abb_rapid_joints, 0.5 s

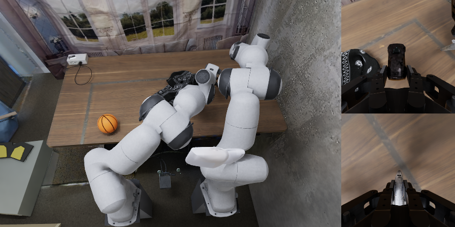R joints -9 38 -19 -92 15 121 -45, 603 -520 105, -10 7 -99, -54 -84 0, 14. L joints -67 49 23 -91 -41 173 -28, 599 -314 126, 50 -36 -78, -56 -83 2, 34. Camera -200 2 1129, 51 -3 -86, -8 -100 -1
T_ROB_R: MoveAbsJ [-8.9,38.1,-18.8,-92.4,14.7,121.1,-45.2], vmax, fine, tool0;
T_ROB_R: g_MoveTo 14.2;
T_ROB_L: MoveAbsJ [-66.8,49.4,23.5,-90.5,-41.1,172.6,-28.4], vmax, fine, tool0;
T_ROB_L: g_MoveTo 34.0;

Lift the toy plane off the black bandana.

T_ROB_R: MoveAbsJ [-10.7,35.4,-20.8,-96.1,15.1,122.3,-43.1], vmax, fine, tool0;
T_ROB_R: g_MoveTo 0.0;
T_ROB_L: MoveAbsJ [-70.7,68.2,32.7,-73.3,-40.0,170.3,-45.7], vmax, fine, tool0;
T_ROB_L: g_MoveTo 0.1;
